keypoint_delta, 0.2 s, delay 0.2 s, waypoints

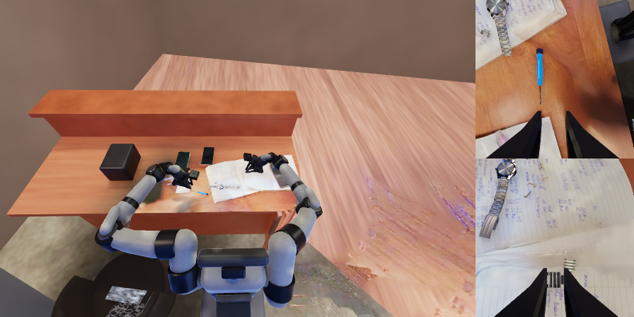R 74 980 681, -67 74 -4, -6 0 100, 15. L -235 942 552, 41 91 -10, -24 0 -97, 21. Camera 1042, 1 79 62, 100 -2 0

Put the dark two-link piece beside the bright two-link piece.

R513517500498501510500501501 L501500501499499494501500503
